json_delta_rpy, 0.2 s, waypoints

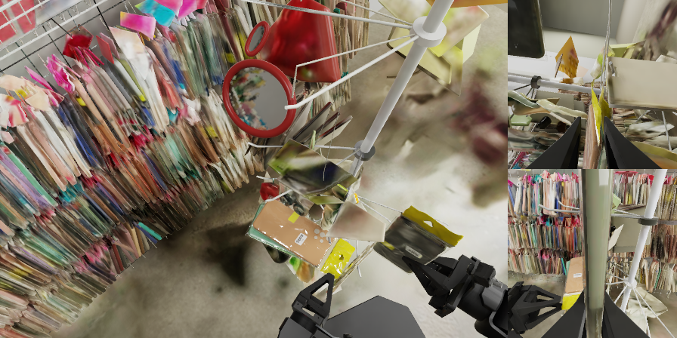R 222 -162 713, 87 47 -13, 47 -88 0, 10. L 256 -46 570, 54 -84 5, -9 -12 -99, 22. Camera 186 153 1380, 41 -17 -90, -39 -92 0

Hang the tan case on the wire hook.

{"right": {"position": {"x": 0.0, "y": 0.3, "z": 0.2}, "rotation": {"roll": 0.0, "pitch": 0.0, "yaw": 0.1}, "grip": 0.00}, "left": {"position": {"x": 2.5, "y": -5.9, "z": 1.0}, "rotation": {"roll": -0.1, "pitch": 0.2, "yaw": -0.1}, "grip": 0.23}}
